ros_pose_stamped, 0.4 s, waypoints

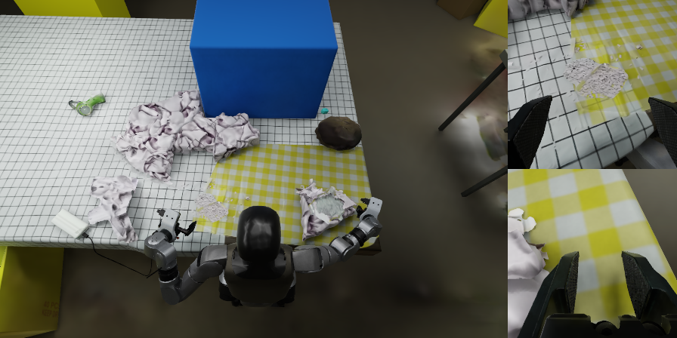R 276 -452 29, 69 -14 -70, -31 -94 -11, 35. L 164 274 188, 74 -34 -58, -39 -92 5, 82. Camera -161 19 1190, 47 1 -88, 2 -100 1
right_pose: {position: {x: 0.2760, y: -0.4521, z: 0.0285}, orientation: {x: 0.908, y: -0.168, z: 0.384, w: 0.009}}
right_gripper: {position: 0.0349}
left_pose: {position: {x: 0.1639, y: 0.2741, z: 0.1880}, orientation: {x: 0.873, y: -0.168, z: 0.443, w: 0.112}}
left_gripper: {position: 0.0822}

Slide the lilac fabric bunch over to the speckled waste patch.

right_pose: {position: {x: 0.2775, y: -0.4510, z: 0.0284}, orientation: {x: 0.908, y: -0.167, z: 0.384, w: 0.007}}
right_gripper: {position: 0.0341}
